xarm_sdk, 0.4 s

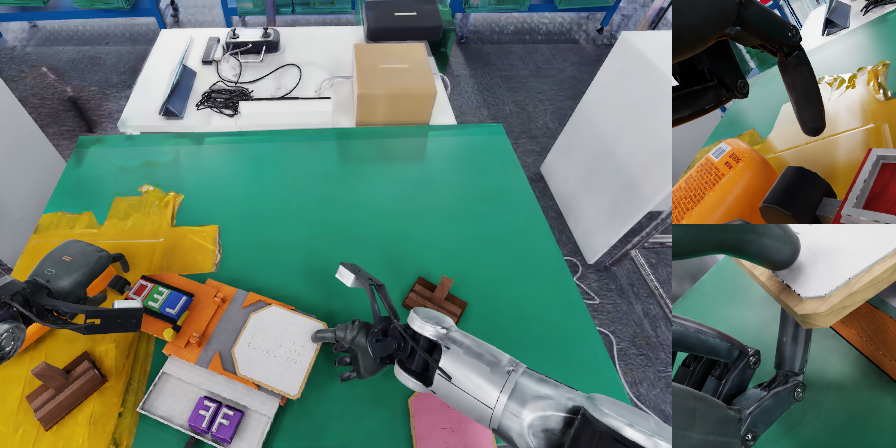R 391 4 64, -12 98 -15, 11 -14 -98, 8, tips 65 132 53, 53 120 138, 33 95 74, 11 104 76, -11 113 68. L 491 369 97, 30 -4 -95, -78 56 -27, 48, tips 52 -122 99, 2 -144 152, -10 -96 73, -31 -98 75, -50 -97 68. Camera 153 -23 734, 59 -2 -81, -2 -100 1
right.set_servo_cartesian([391.2, 3.6, 64.3, -98.9, -5.0, 7.7])
right.set_gripper_position(68)
right.move_thumb(64.6, 131.6, 52.9)
right.move_index(52.9, 120.3, 138.0)
right.move_middle(32.8, 95.5, 73.9)
right.move_ring(10.8, 104.1, 76.3)
right.move_little(-11.4, 113.3, 67.6)
left.set_servo_cartesian([491.4, 369.2, 96.9, -164.3, 7.6, -123.6])
left.set_gripper_position(417)
left.move_thumb(52.4, -121.7, 99.3)
left.move_index(2.3, -144.4, 151.8)
left.move_middle(-10.3, -96.1, 73.3)
left.move_ring(-30.9, -97.6, 74.9)
left.move_little(-50.1, -97.2, 68.3)

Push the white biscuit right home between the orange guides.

right.set_servo_cartesian([390.5, 3.5, 61.1, -98.5, -3.9, 7.7])
right.set_gripper_position(60)
right.move_ring(10.8, 104.2, 76.1)
left.set_servo_cartesian([491.4, 369.3, 97.0, -164.3, 7.6, -123.6])
left.set_gripper_position(457)
left.move_thumb(52.0, -122.2, 98.4)
left.move_index(2.4, -143.8, 151.6)
left.move_middle(-10.2, -96.0, 73.4)
